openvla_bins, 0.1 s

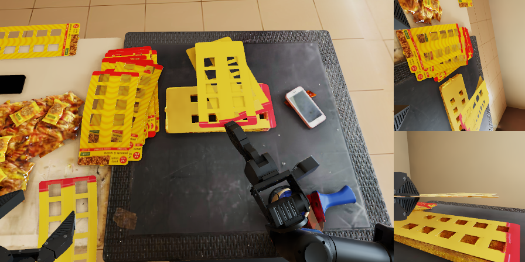R 93 -12 694, -44 -75 49, 6 52 85, 1. L -279 133 493, 28 -48 83, 94 32 -12, 108. Camera 749, 0 -39 -92

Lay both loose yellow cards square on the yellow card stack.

137 128 125 130 118 110 0 128 128 128 128 128 128 255
